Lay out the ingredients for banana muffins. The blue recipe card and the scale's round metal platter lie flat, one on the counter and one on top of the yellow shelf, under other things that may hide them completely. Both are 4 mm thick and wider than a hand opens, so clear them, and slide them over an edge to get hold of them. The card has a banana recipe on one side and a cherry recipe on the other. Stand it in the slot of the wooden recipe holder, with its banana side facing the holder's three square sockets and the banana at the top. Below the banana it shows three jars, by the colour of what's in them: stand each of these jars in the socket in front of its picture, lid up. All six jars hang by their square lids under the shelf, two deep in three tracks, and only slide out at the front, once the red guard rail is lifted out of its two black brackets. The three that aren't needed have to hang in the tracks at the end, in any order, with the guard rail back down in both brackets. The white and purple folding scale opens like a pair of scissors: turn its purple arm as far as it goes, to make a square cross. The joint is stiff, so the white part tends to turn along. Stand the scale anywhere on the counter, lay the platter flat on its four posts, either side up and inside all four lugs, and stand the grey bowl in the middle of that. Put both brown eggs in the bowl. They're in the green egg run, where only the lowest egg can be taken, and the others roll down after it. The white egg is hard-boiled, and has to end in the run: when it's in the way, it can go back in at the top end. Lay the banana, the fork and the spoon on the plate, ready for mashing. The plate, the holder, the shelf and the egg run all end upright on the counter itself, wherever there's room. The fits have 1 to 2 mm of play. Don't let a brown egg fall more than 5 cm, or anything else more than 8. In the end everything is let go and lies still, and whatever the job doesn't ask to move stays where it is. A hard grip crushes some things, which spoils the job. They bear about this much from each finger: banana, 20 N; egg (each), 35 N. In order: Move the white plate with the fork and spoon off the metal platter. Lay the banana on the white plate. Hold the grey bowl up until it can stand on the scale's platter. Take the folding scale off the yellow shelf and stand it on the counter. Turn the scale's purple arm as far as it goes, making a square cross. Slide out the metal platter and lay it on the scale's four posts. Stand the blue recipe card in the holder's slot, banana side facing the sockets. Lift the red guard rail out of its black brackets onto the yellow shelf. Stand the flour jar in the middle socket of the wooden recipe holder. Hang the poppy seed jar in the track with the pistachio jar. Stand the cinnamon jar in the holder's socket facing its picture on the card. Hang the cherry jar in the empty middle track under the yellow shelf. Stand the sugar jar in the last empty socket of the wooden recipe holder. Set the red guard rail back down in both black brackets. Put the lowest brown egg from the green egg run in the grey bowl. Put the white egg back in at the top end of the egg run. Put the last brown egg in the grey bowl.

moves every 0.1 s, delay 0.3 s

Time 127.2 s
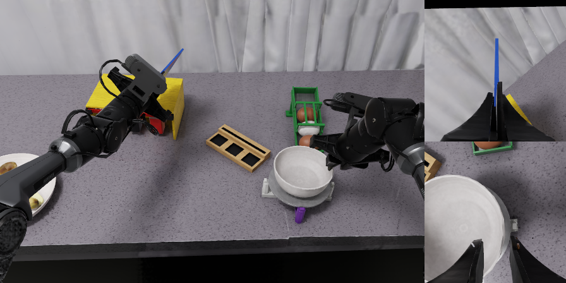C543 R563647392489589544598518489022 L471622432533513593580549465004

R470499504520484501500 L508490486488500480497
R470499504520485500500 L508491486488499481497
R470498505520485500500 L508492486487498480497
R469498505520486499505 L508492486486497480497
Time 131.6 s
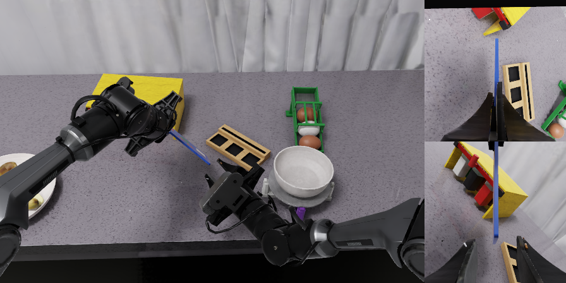C543 R501651391447514584564442550033 L476638407517574565564442551004

R491501515
R497503511
R498503509498500499495
R498502508499500499495
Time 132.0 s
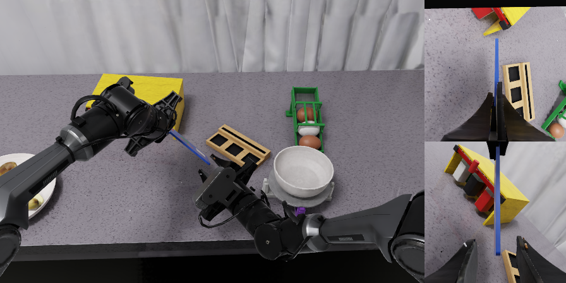C543 R497650394447513584564442550033 L476638407517574565564442551004

R498502509
R498502509499500500495
R498502509
R498501509
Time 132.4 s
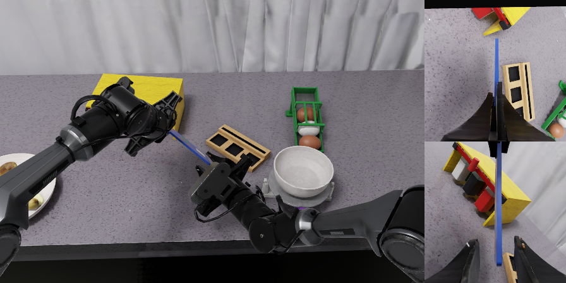C543 R496651397447514584564442550029 L476638407517574565564442551004

R499501507
R500500504499501500494
R502499502500501500494
R503499502
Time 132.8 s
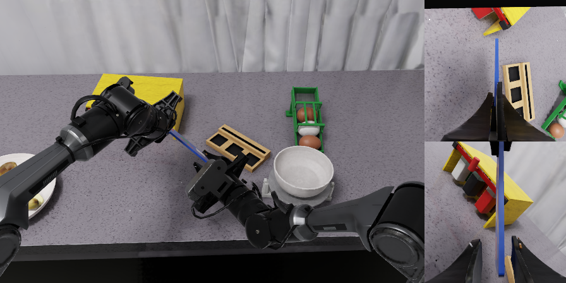C543 R494652399447515583564442551025 L476638407517574565564442551004

R503499501
R503498501
R503498501
R503498501500501500481
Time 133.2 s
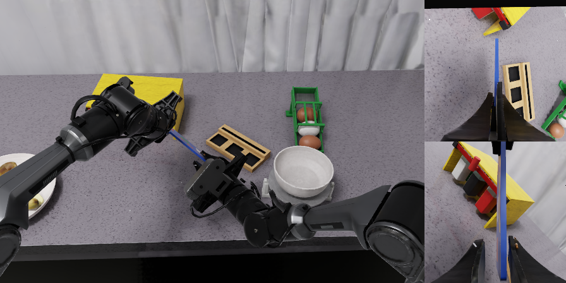C543 R494652400447515583563442551020 L476638407517574565564442551004

R502498501500501500481
R502498501500500500493
hold
hold
hold
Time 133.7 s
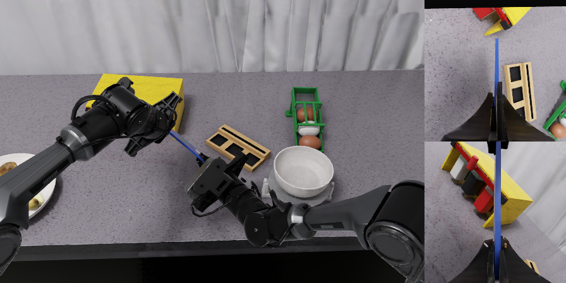C543 R494652400447515584564442551004 L476638407516575564564443551004

hold
hold
hold
hold
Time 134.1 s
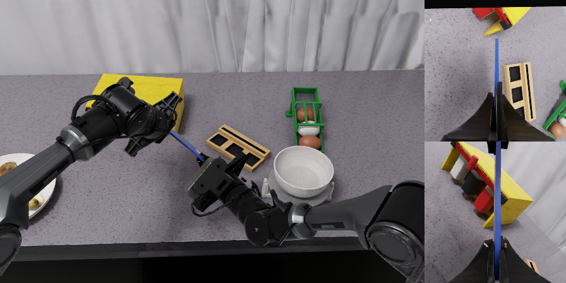C543 R495652400447515584564442551004 L476638407516575564564442551004

L500500501500500500514
L500500500500500500513
L500500500500500500510
L499501500
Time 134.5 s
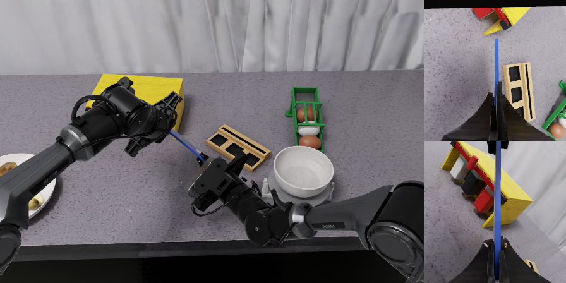C543 R495652400447515584564442551004 L476638407516575564564442551005

hold
hold
L499501500500500500516
L499501500500500500516
L500501500500500500509
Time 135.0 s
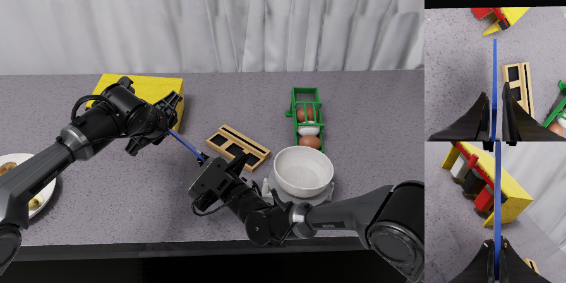C543 R495652400447516583563442551004 L476638407517574565564442550016

hold
hold
hold
hold
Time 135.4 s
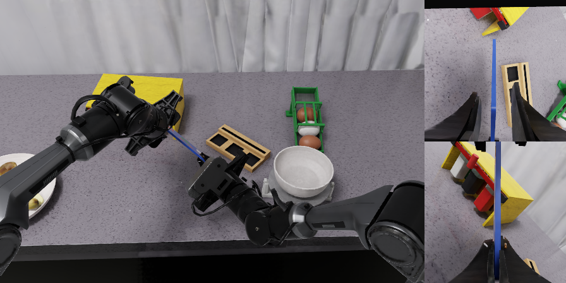C543 R495652400447516583563442551004 L476637407517574565564442550032

L497491490
L494481481
L480482480
R500500499 L468485483500500501500
R500499500 L462491488501501502500
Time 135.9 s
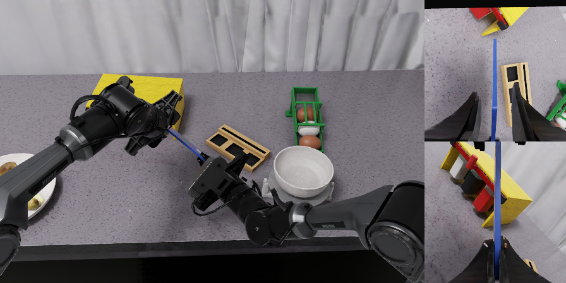C543 R495652400447515584564442551004 L476636406517574565564441550032

R508489507495502502497 L469504499505505504500
R517480515489503504497 L479512509510510505500
R515481515489503504497 L492511512509509503500
R521482518486503503497 L497509516511509503500
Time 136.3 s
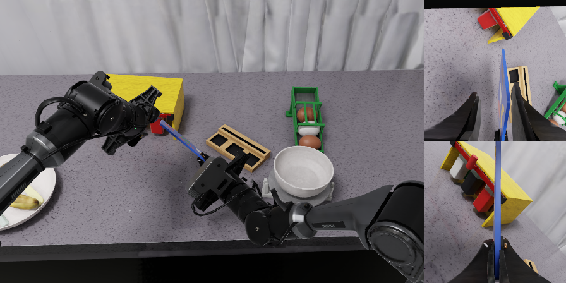C543 R495652400447516583564442551004 L465630401517572567565440548032

R525485520483502503497 L498507517513508503500
R524487519483502502497 L498506516512508503500
R527491521480502502497 L496507519515508504500
R529496522477501502497 L494507522517508506500
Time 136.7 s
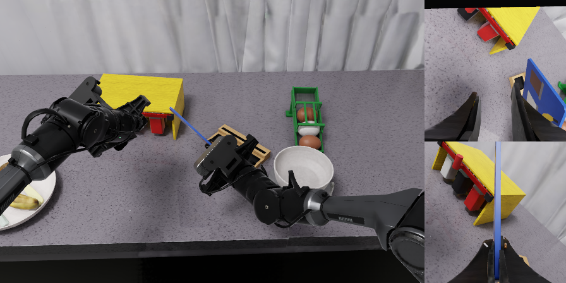C543 R501645406449525582567452556004 L461635405521565573572439534032

R532500523474500502497 L491509525520507508500
R532502522473499503497 L490508526521507510500
R529505520473497503497 L490509526520505511505
R527510520472496502497 L489510527520504512505
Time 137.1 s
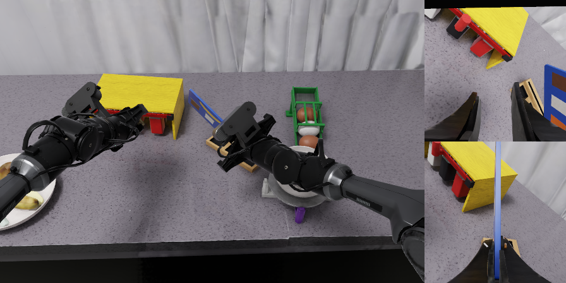C543 R510642413451539578570463562004 L459638410523556579578441519032

R525516517471495502497 L489511527520503513500
R525518515471495502497 L488510526520502515500
R521519511474495502497 L487508525520500515500
R517519508478495502497 L485507525520499515500
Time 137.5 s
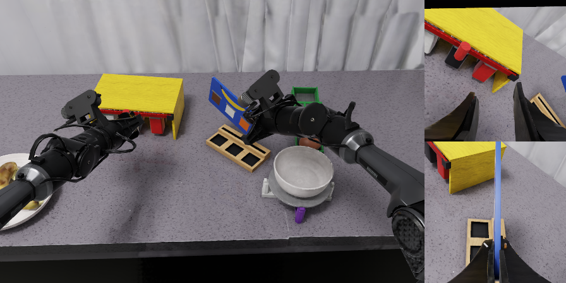C543 R523641423451558565569481569004 L454644418522541589588452500037

R507514500484496503497 L485507524518498516500
R499508494489496504497 L487506521516498515500
R493503491492497505497 L491503515513498511500
R491500490493497506497 L491501513512497509500
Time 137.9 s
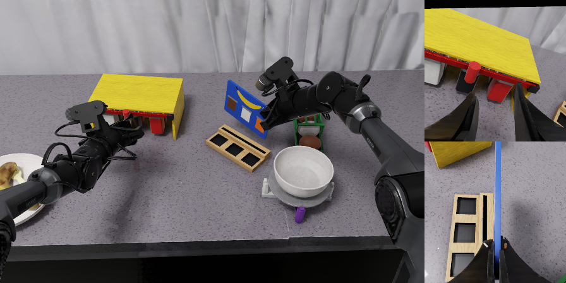C543 R532646430453571552568492573004 L450649425518528594595471490037

R491500490494497506497 L492499512511497508500
R491501490493497506497 L492499511510497508500
R492501492494498505497 L492498510509497506500
R494500494496498504497 L493496507507497504500
